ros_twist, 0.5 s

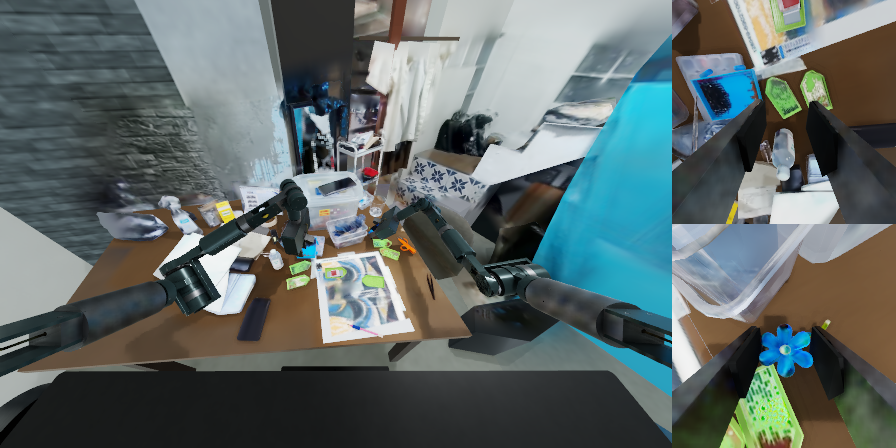R 737 -181 41, 24 52 -82, 91 -42 0, 40. L 550 130 142, 0 0 -100, -99 17 0, 33. Base. Camera 108 2 721, 71 0 -70, 0 -100 0

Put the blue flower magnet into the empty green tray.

right_twist: {linear: {x: -0.163, y: -0.006, z: 0.049}, angular: {x: 0.00, y: -0.01, z: -1.07}}
right_gripper: {position: 0.025}
left_twist: {linear: {x: 0.041, y: 0.229, z: 0.038}, angular: {x: 0.01, y: 0.01, z: -0.52}}
left_gripper: {position: 0.032}
cmd_vel: {linear: {x: 0.000, y: 0.000}, angular: {z: 0.006}}
